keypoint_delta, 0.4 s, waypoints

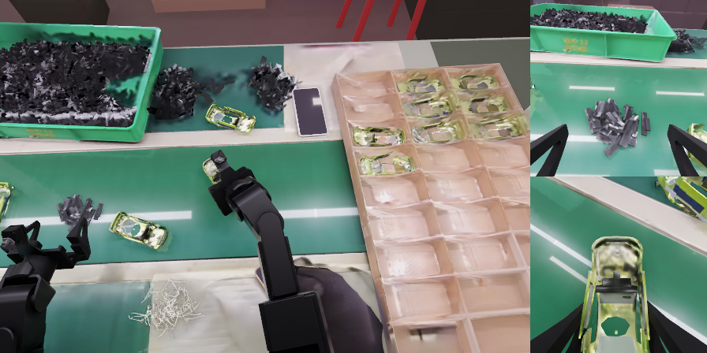R -98 735 327, -41 70 58, 81 0 58, 52. L -441 684 205, -5 35 94, 100 -3 6, 99. Camera 748, 0 91 42, 100 0 0

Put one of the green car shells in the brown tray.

R499464498535501524468501477 L500500500496500500504500500
